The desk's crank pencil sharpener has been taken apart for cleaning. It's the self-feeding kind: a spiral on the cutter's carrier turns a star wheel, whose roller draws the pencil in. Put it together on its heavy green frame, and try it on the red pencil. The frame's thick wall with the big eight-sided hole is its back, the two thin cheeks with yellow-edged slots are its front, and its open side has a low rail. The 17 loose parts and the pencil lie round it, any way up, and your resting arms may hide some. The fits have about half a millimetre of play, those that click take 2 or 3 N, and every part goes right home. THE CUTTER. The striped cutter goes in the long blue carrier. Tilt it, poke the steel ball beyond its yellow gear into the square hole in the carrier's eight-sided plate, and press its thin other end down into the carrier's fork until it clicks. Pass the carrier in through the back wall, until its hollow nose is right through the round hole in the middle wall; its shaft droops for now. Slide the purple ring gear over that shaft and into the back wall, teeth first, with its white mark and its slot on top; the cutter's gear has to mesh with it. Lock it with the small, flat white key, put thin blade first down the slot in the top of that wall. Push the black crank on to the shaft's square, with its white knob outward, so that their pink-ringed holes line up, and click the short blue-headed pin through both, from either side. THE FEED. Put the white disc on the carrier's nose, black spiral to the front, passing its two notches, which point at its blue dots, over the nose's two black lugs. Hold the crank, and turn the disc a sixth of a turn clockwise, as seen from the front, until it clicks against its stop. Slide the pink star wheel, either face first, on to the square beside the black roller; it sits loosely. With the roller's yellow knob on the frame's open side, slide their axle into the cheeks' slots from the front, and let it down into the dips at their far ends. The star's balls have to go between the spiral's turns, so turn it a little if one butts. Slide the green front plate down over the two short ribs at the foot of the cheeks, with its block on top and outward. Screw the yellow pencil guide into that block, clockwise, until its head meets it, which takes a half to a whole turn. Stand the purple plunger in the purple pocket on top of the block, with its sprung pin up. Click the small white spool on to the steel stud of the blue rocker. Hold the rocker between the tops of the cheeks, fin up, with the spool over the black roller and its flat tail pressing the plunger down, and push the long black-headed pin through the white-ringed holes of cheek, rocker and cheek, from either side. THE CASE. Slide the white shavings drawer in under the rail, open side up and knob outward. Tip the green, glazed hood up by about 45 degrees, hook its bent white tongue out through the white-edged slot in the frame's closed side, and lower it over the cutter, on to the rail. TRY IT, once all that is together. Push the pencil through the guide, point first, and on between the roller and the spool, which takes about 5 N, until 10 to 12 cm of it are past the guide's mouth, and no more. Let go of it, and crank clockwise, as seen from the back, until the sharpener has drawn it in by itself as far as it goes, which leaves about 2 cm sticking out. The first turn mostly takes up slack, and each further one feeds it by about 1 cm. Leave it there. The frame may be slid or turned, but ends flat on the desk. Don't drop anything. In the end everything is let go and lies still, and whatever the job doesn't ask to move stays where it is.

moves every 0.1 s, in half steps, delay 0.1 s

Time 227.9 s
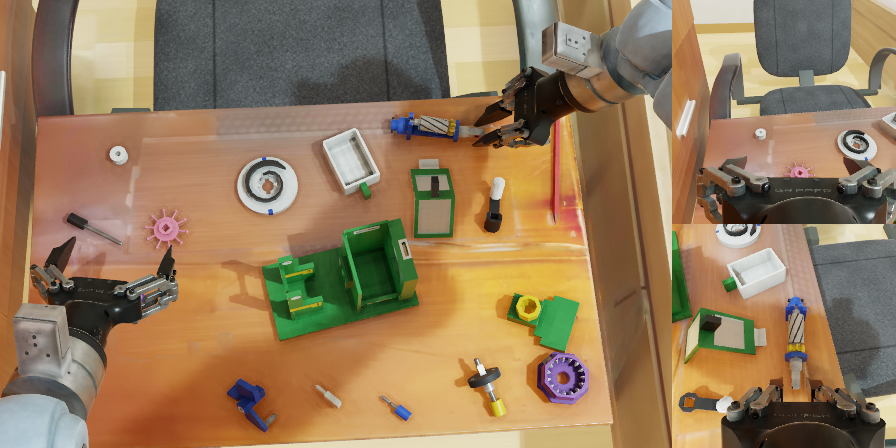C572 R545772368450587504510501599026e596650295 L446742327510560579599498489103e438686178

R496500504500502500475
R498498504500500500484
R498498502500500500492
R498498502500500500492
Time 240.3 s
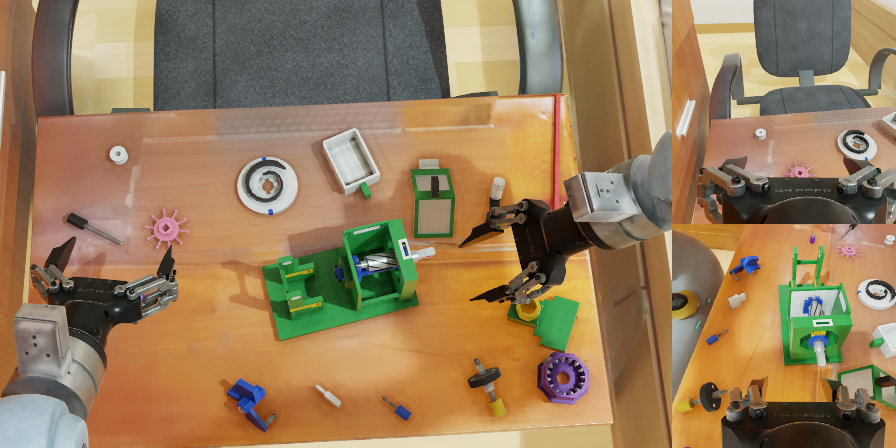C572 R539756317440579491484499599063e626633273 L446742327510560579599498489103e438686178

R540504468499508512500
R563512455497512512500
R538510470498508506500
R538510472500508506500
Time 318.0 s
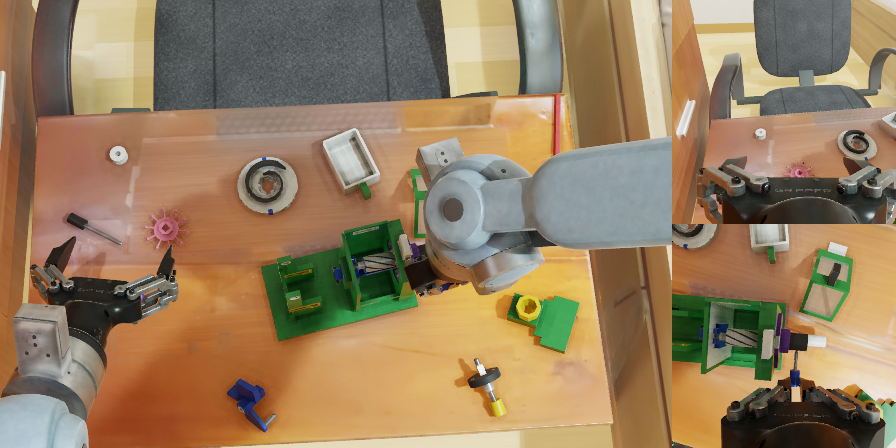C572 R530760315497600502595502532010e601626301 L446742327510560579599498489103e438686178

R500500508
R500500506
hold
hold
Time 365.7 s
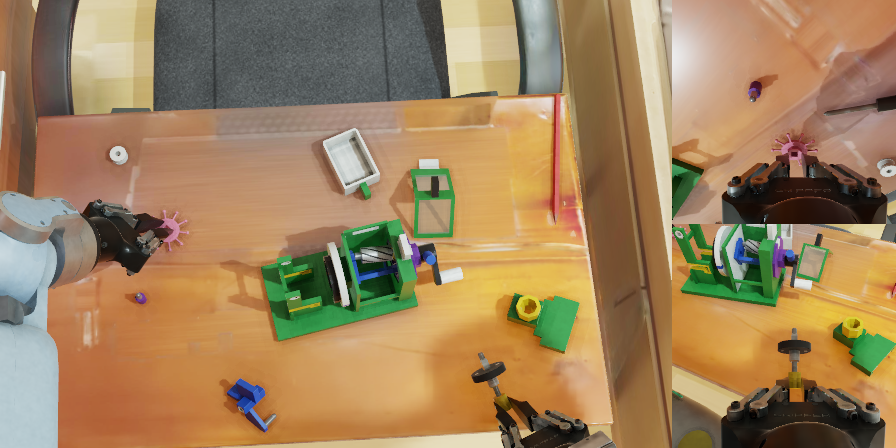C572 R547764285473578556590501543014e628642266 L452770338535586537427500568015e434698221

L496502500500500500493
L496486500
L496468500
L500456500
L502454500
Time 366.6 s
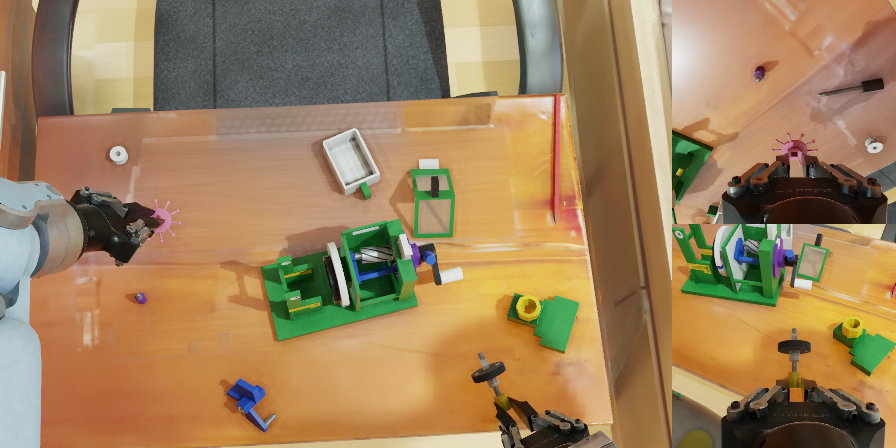C572 R547764285473578556590501543014e628642266 L451759338535586537427501568015e430697221

hold
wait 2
L498502506502500504490e502500500
L485510521509504519490e504500502
L473516545520510533490e506502504
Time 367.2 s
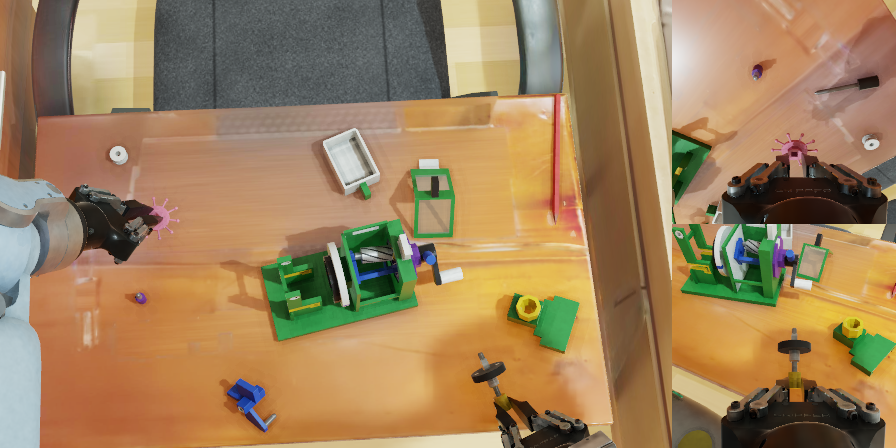C572 R547764285473578556590501543014e628642266 L450759339532587538427497568015e430697221

L476514565530518544490e508502508
L485502581535524552490e509502511
L505480596543530554490e509502513
L530454602549534553490e511502513
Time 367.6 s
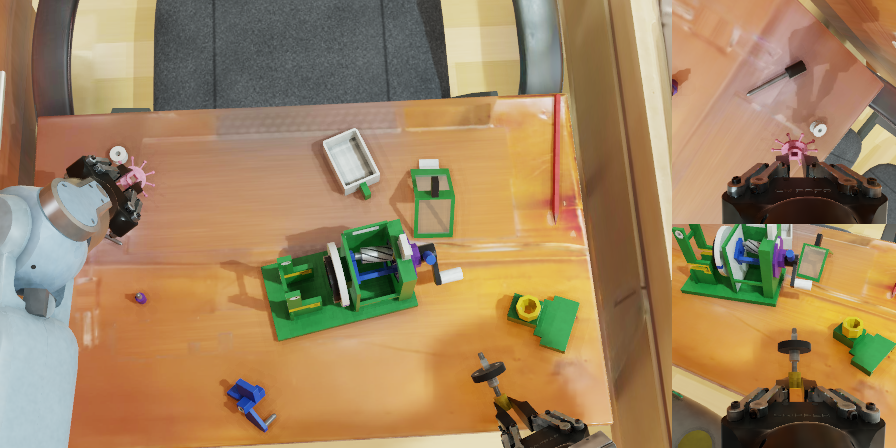C572 R547764285473578556590501543014e628642266 L444760354508583556445457572015e431697222

L555440595549538549490e509502511
L582432583546538541490e509502513
L591434565540536532490e509502513
L584446543531530522490e508502508
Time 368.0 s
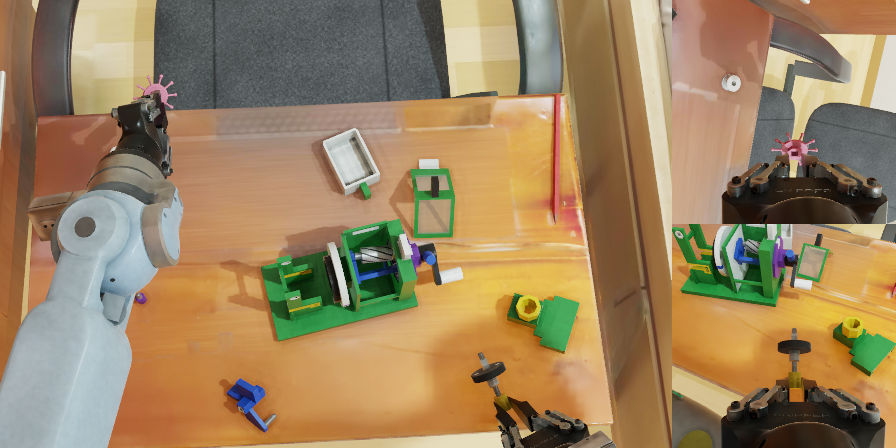C572 R547764285473578556590501543014e628642266 L454747373501560580484421559015e433698224

L557468521519518511490e504500504
L526488507508506504490e502500502
L508500502
hold
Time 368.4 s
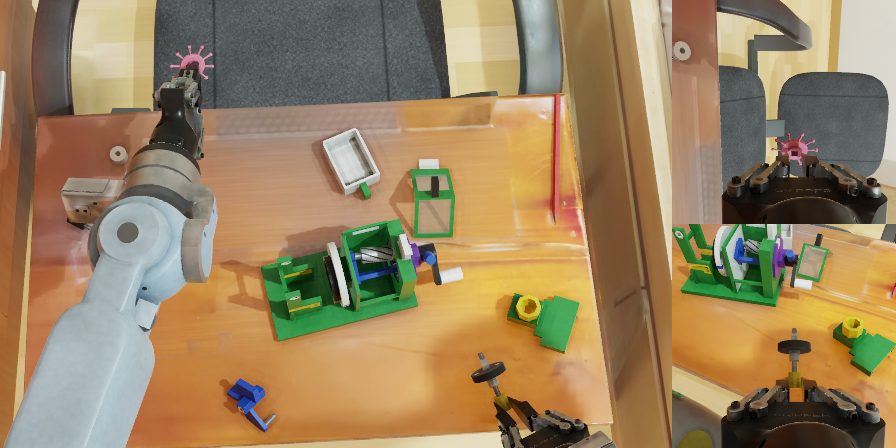C572 R547764285473578556590501543014e628642266 L463741377506550586496414551015e433698225

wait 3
L500498502502502502490e500500500
L494492506506502506490e498500500
L485486511509502513490e498500500
L477482515513504521490e498500500
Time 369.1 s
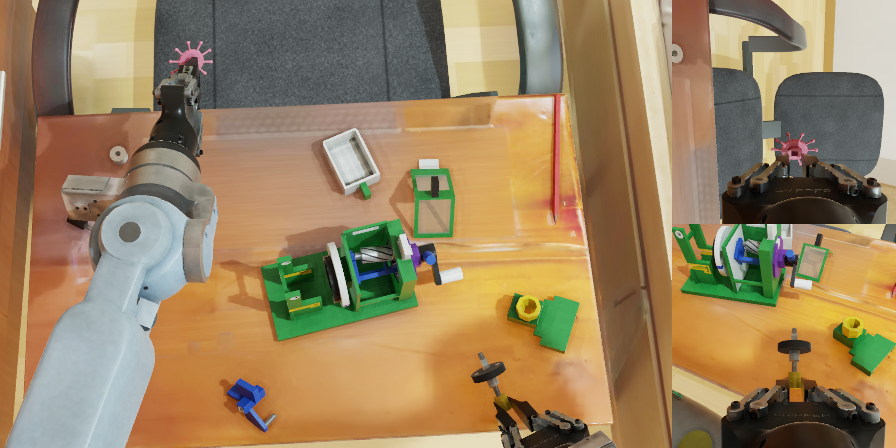C572 R547764285473578556590501543014e628642266 L463739378505548587499412548015e433698226

L477476517514506529490e498500500
L475470519518506533490e496500500
L481464521522510537490e496500500
L489460521524514543490e496500500
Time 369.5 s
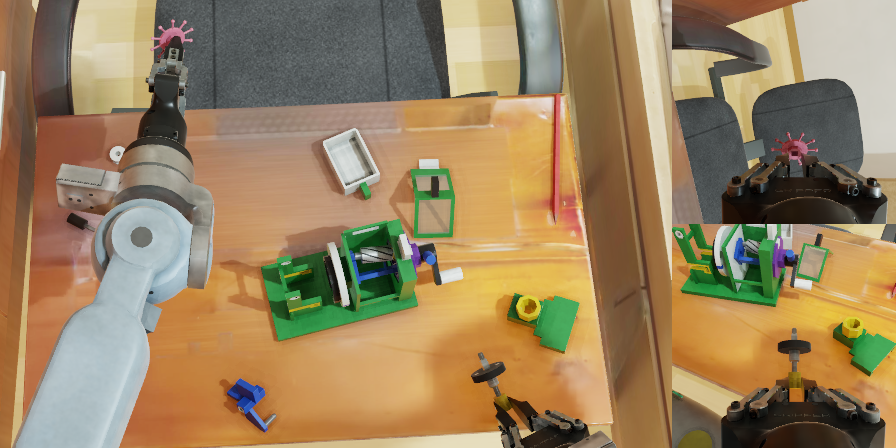C572 R547764285473578556590501543014e628642266 L458733382499537593520409537015e433698226

L497458518524516545490e494498502
L509458515523518547490e494498502
L523460511523522549490e496498502
L538466506523526549490e496500502
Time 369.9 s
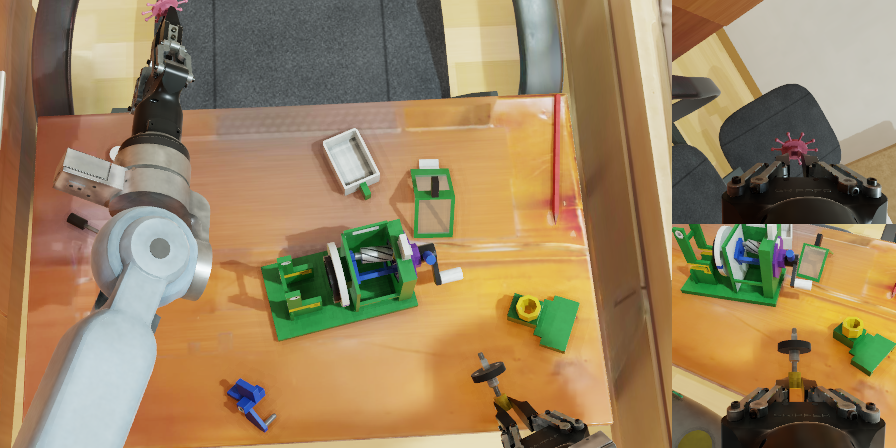C572 R547764285473578556590501543014e628642266 L459724386501520598554417516015e433698226

L546474501523528551490e494498502
L554488495519528551490e494498502
L563500489515530551490e496498502
L567510484515532551490e496500502
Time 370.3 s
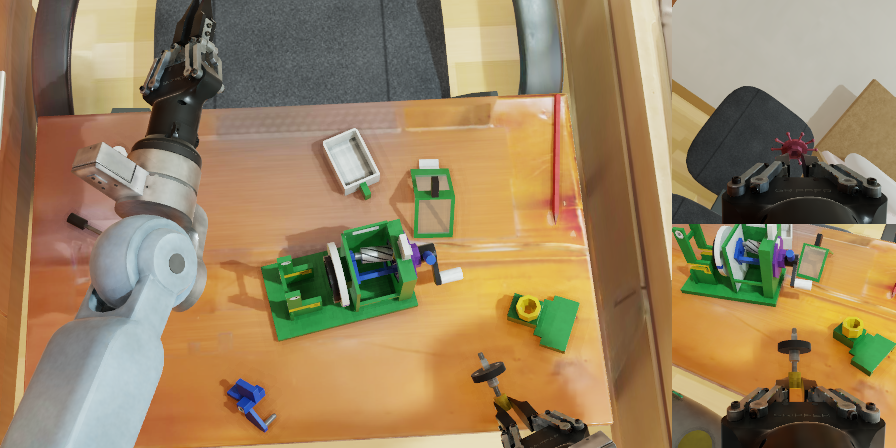C572 R547764285473578556590501543014e628642266 L470718386516507598581442490015e432698226

L565522478513530547490e494498500
L562536473508530544490e494498500
L560542471506530542490e496500500
L548544471504526538490e496500500
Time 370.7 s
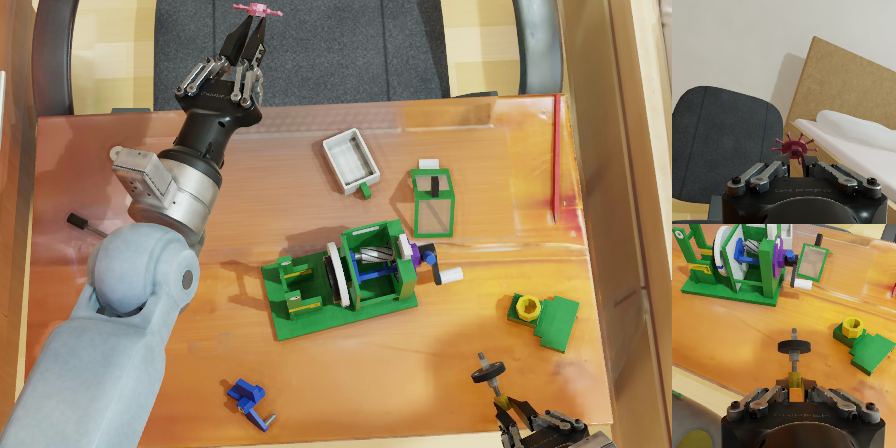C572 R547764285473578556590501543014e628642266 L484722381536507593591474467015e432697226

L538548472502522534490e496498500
L532546474502520530490e496498500
L525542475501518524490e496500500
L515532483499512518490e496500500
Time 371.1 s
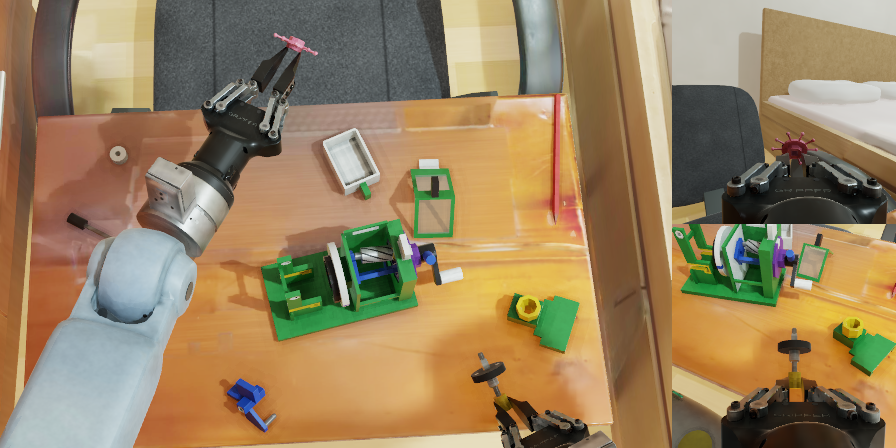C572 R547764285473578556590501543014e628642266 L492730375548514586588496452015e431697226

L507518490499506510490e496500500
L502508496e496500500
L498504498
L498502498
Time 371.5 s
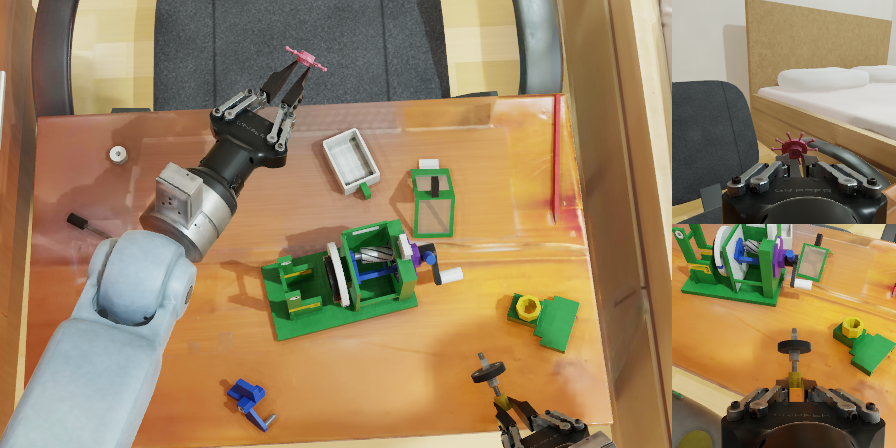C572 R547764285473578556590501543014e628642266 L494733374551517585586501449015e431697226

L498502498
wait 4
L506496498502504502490e500500502
L522484495508514508490e500500506
L541470490513526517490e499500514
L553460483519536525490e499498520
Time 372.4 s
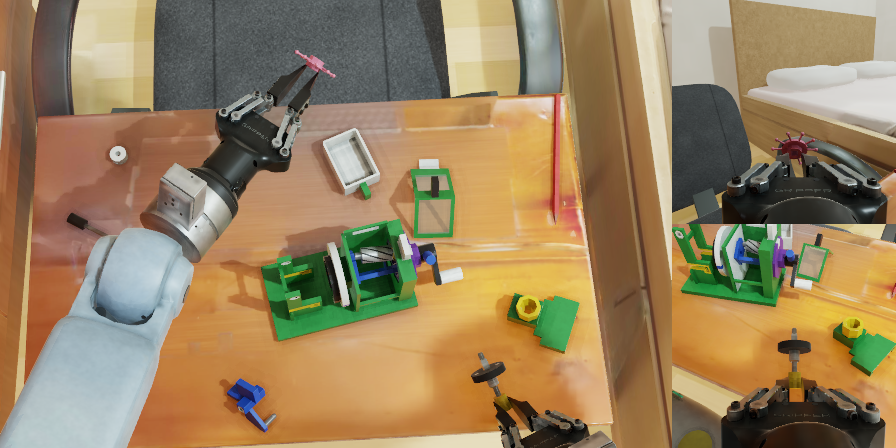C572 R547764285473578556590501543014e628642266 L498733372557518581581507442015e431697227

L560466473522542531490e501498524
L554482463522548539490e501498526
L540502456518548545490e502498528
L518516457513546549490e502498528
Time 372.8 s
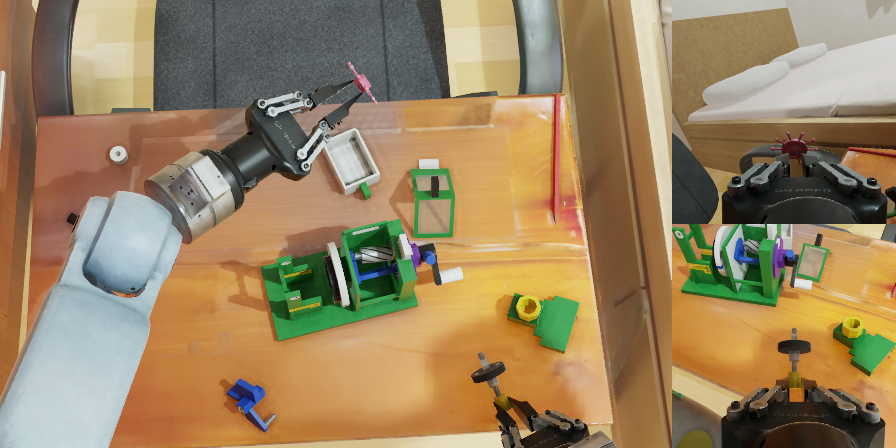C572 R547764285473578556590501543014e628642266 L510730364575526561552535422015e431697231

L500528460509542549490e502496528
L480534469507536546490e503496526
L469534476504528540490e503498522
L469526484502518532490e503498516
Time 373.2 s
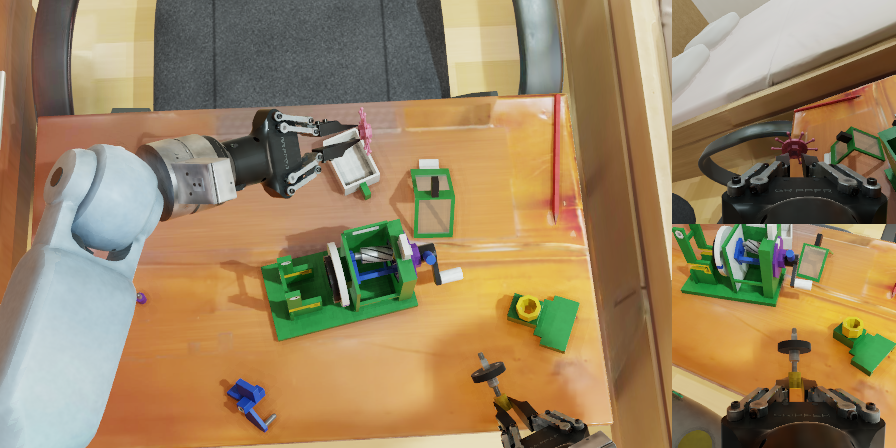C572 R547764285473578556590501543014e628642266 L508738354577551540511550414015e431696236

L480512495501510518490e501498510
L494500500502504506490e502500506
L498496504
L502496502
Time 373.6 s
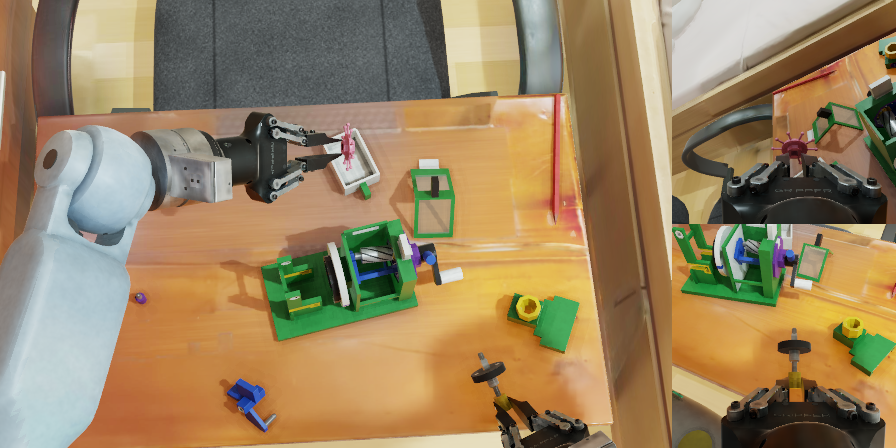C572 R547764285473578556590501543014e628641266 L504741352572560535499552414015e431696238

L502498502
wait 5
R491464524506488500490
R483430547512478501490
R480410563516474503490
R477410559514474503490
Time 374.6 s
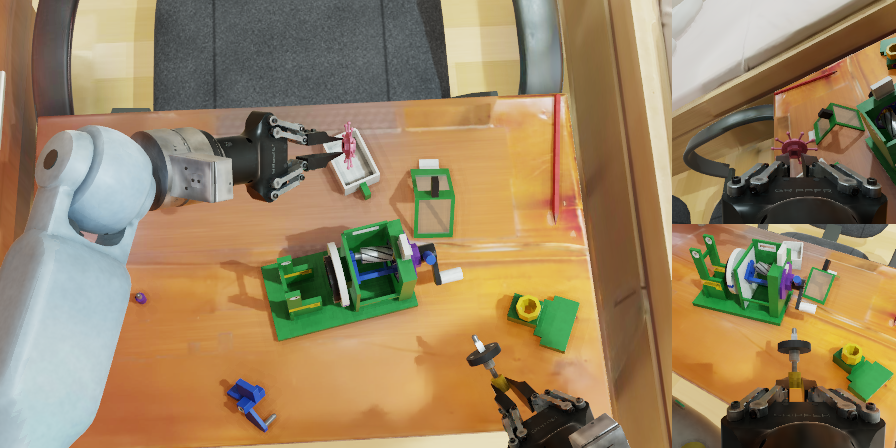C572 R545756290467575557585498552014e631634264 L505741353572559535499552414015e431696238

R478414565516472501490
R474418569518470501490e529444450
R480448573516472499490e516468469
R480472575516472497490
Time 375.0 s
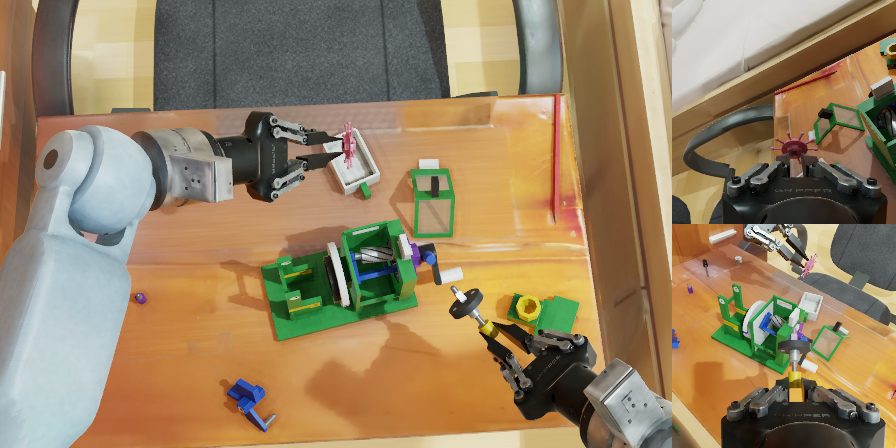C572 R540740302454569556572493569014e637622257 L505741353572559535499552414015e431696238

R489490551512482497490
R489498551512482495490
R479502559512472495490
R489500553510482495490
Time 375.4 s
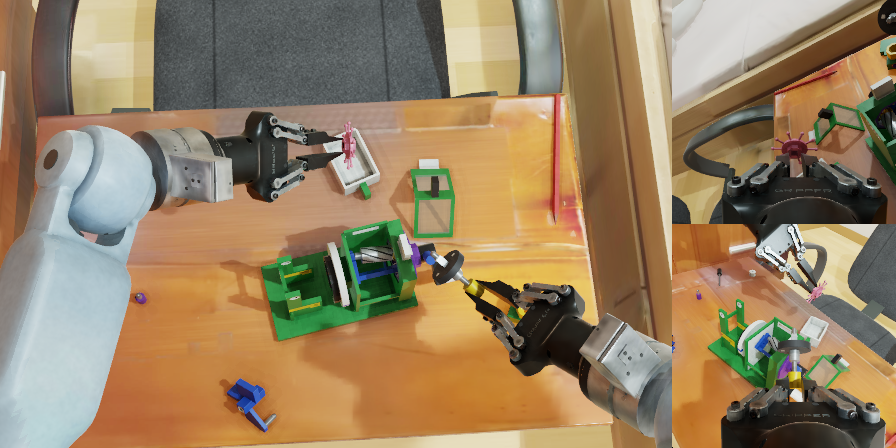C572 R536738312446565553559485579014e636621259 L505741353572559535499552414015e431696238

R493500556512484493490
R481502559515474491490
R487500553512480493490e489506519
R491500556511484491490e489508519
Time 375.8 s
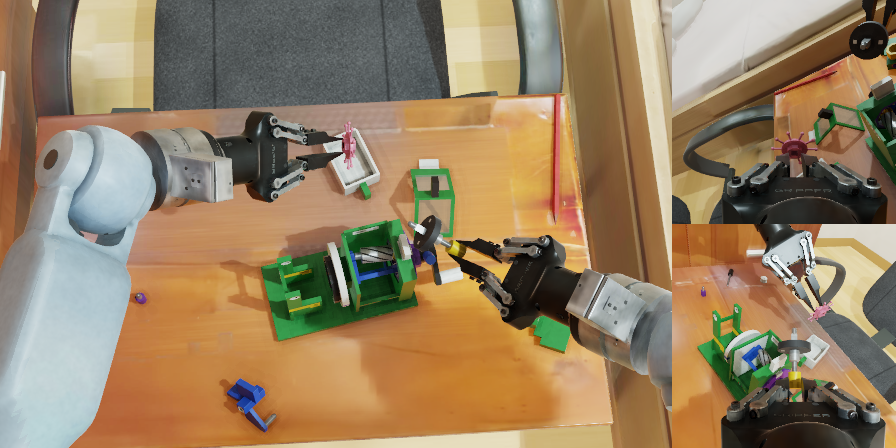C572 R532737323441564550546476586014e633621266 L505741353572559535499552414015e431696238

R485504557511478489490
R487498553510482493490
R489504555513484489490
R483516559513478485490
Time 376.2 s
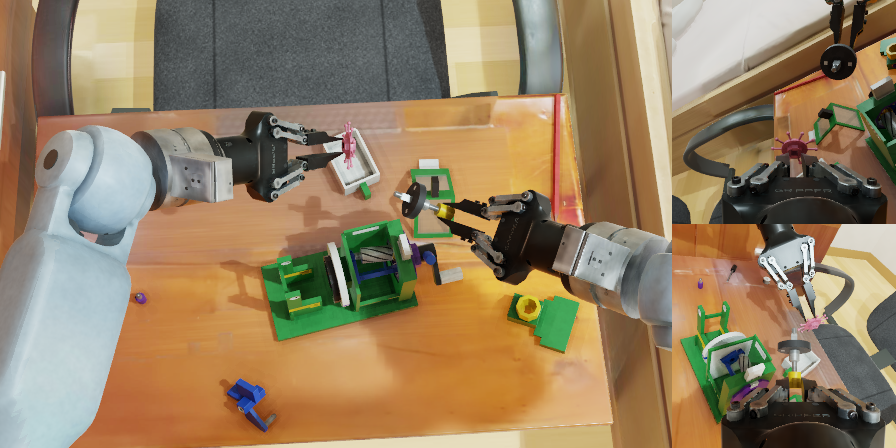C572 R530738332439564546533467589014e630622271 L505741353572559535499552414015e431696238

R483508553511484489490
R493514556511488489490
R487524549511484487490e474518533
R485522553513484487490e472518533
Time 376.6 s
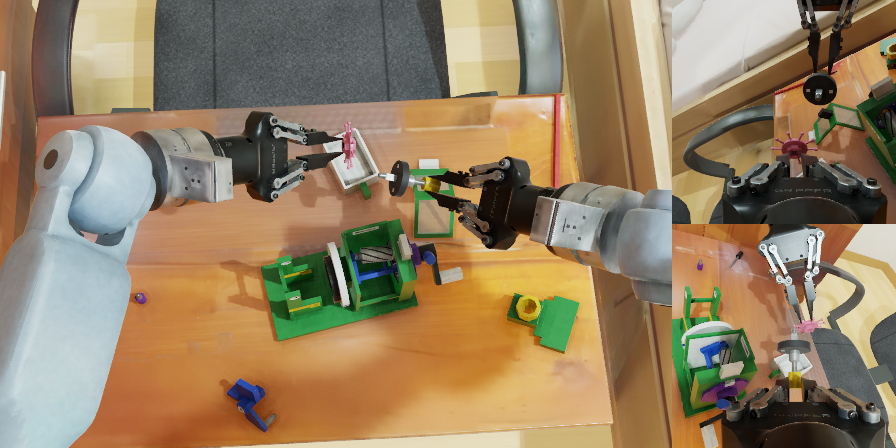C572 R526741342439566543518458589014e625623278 L505741353572559535499552414015e431696238

R496514532506494492490
R497514524504494494490
R495514524504492492490
R491512526504492492490
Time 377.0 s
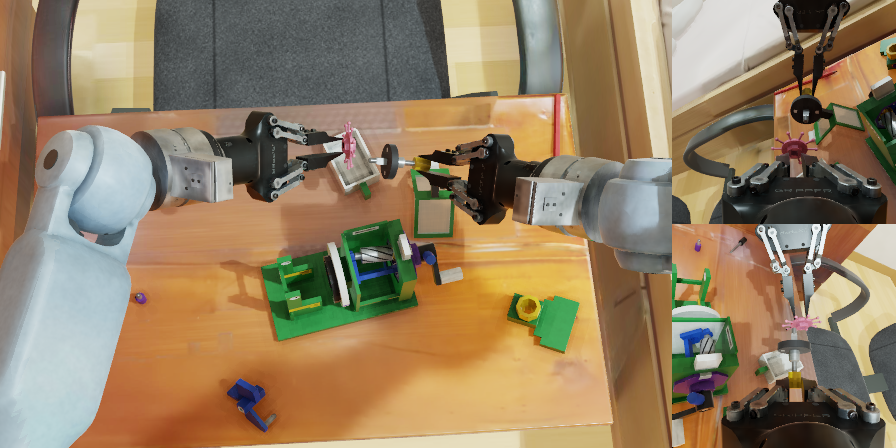C572 R524744348440568543509453588014e621625283 L505741353572559535499552414015e431696238

R495510522504494494490
R497508520504496496490
R497508516504496496490
R495508514504494496490
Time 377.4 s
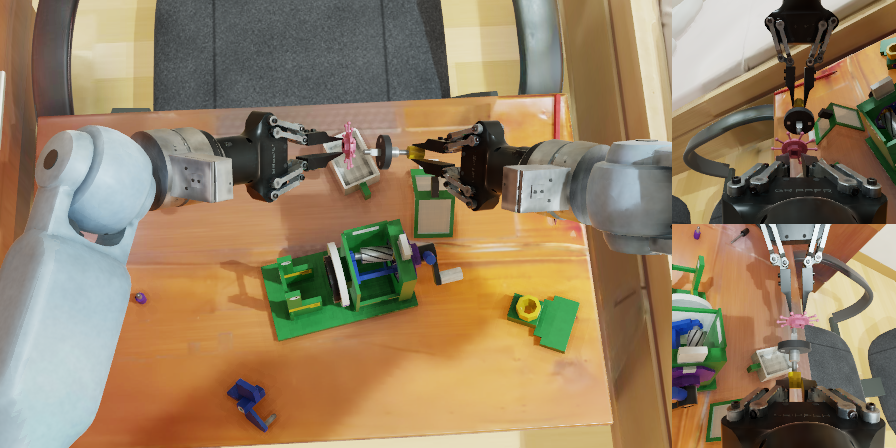C572 R523745352441569542504450587014e618626286 L505741353572559535499552414015e431696238

R495508514502494496490
R495508514502496496490
R495504510
R498502506
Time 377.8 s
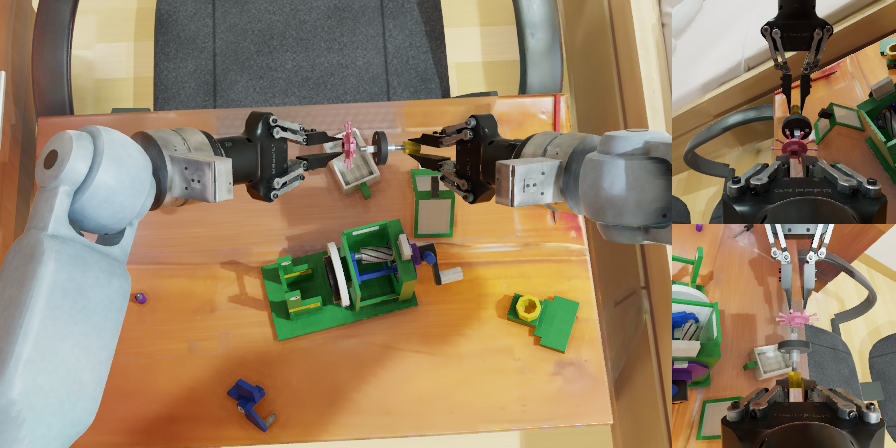C572 R522747354441569541500449586014e616626288 L505741353572559535499552414015e431696238

hold
hold
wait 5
R500498498502502498490
R498494498
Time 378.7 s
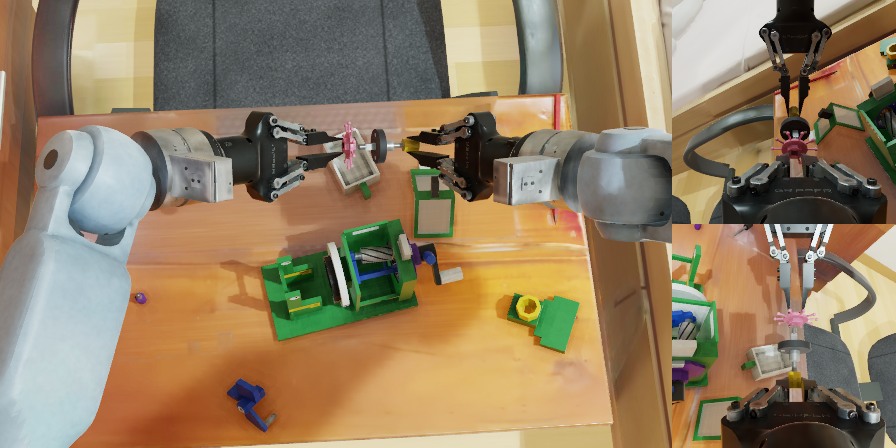C572 R522747355442569542500448585014e616626289 L505741353572559535499552414015e431696238

R492494494
R496494500
R496496500
R494496500
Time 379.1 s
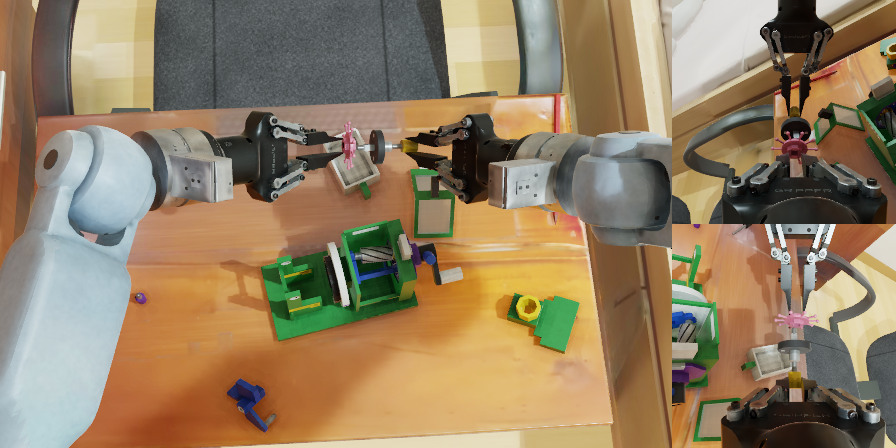C572 R522747354442570543500448585014e616626289 L505741353572559535499552414015e431696238

R492496500
R490494499
R490494499
R490494499
